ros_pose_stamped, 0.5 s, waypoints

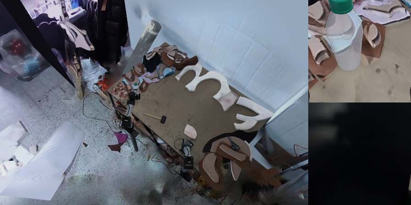R 219 -251 16, 15 2 -99, -5 -100 -3, 81. L 337 606 218, 72 42 -55, 51 -86 2, 97. Camera -509 -392 2525, 35 29 -89, 64 -77 0
right_pose: {position: {x: 0.2191, y: -0.2512, z: 0.0162}, orientation: {x: -0.997, y: 0.028, z: -0.076, w: 0.012}}
right_gripper: {position: 0.0805}
left_pose: {position: {x: 0.3373, y: 0.6061, z: 0.2182}, orientation: {x: -0.847, y: -0.237, z: -0.461, w: 0.120}}
left_gripper: {position: 0.0968}

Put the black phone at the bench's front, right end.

right_pose: {position: {x: 0.2136, y: -0.2575, z: 0.0117}, orientation: {x: -0.998, y: 0.031, z: -0.063, w: -0.006}}
right_gripper: {position: 0.0978}
left_pose: {position: {x: 0.3378, y: 0.6125, z: 0.2351}, orientation: {x: -0.829, y: -0.241, z: -0.486, w: 0.135}}
left_gripper: {position: 0.0979}
